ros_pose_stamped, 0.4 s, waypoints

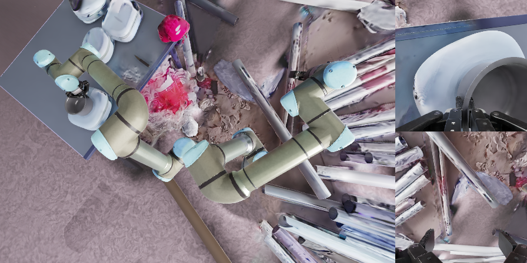R 371 -282 888, 48 -3 -88, 4 100 -2, 88. L 175 830 729, -14 7 -99, -81 57 16, 9. Camera -109 6 1667, 20 15 -97, 20 -97 -11
right_pose: {position: {x: 0.3711, y: -0.2817, z: 0.8880}, orientation: {x: 0.017, y: 0.969, z: -0.013, w: 0.246}}
right_gripper: {position: 0.0876}
left_pose: {position: {x: 0.1753, y: 0.8300, z: 0.7294}, orientation: {x: 0.459, y: -0.885, z: -0.065, w: 0.045}}
left_gripper: {position: 0.0093}

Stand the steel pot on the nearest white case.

left_pose: {position: {x: 0.1775, y: 0.8295, z: 0.7283}, orientation: {x: 0.458, y: -0.885, z: -0.064, w: 0.047}}
left_gripper: {position: 0.0001}
